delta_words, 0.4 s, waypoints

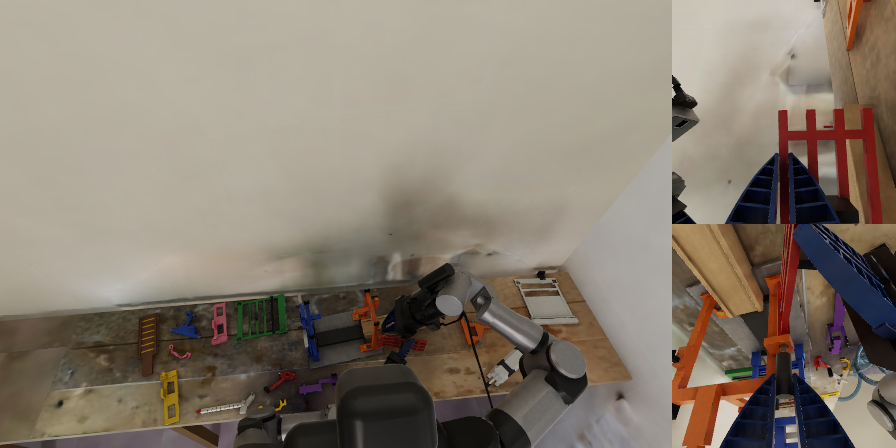R 116 1010 444, -52 85 3, -8 -1 -100, 14. L 202 1070 420, 64 0 77, 0 100 0, 8. Camera 1203, -2 76 65, 100 3 0

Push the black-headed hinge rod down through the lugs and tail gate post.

R down 8 near 1 tipaway 0 close 14 L down 1 near 1 tipaway 0 close 8
